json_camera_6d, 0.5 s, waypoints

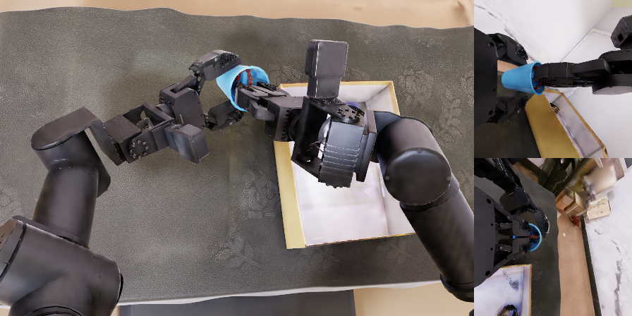R 23 -119 752, -45 -44 78, 88 -10 46, 5. L 11 -148 798, 78 -47 40, 19 80 57, 63. Camera 856, 18 -25 -95
{"right": {"position": [0.023, -0.119, 0.752], "rotation": [0.125, -0.892, -0.434, 0.884, -0.099, 0.457], "gripper": 0.005}, "left": {"position": [0.011, -0.148, 0.798], "rotation": [0.590, 0.371, -0.717, 0.190, 0.800, 0.570], "gripper": 0.063}}

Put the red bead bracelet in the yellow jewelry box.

{"right": {"position": [0.049, -0.093, 0.708], "rotation": [0.126, -0.893, -0.432, 0.882, -0.099, 0.461], "gripper": 0.000}, "left": {"position": [0.010, -0.148, 0.800], "rotation": [0.597, 0.365, -0.714, 0.190, 0.800, 0.569], "gripper": 0.051}}
